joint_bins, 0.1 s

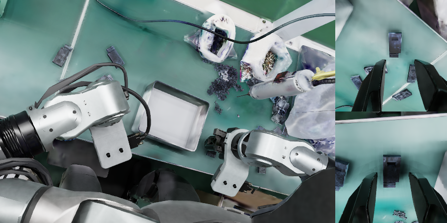R joints -59 -53 76 -25 -40 -12 73, 164 -93 18, -1 1 -100, 6 100 1, 33. L joints -9 67 -18 -43 35 -4 -89, 146 168 57, 2 -4 -100, -61 79 -4, 33. Camera 72 229 689, 18 -28 -94, 28 -90 32

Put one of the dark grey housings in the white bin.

127 128 128 128 128 128 128 100 121 129 120 130 128 132 131 99
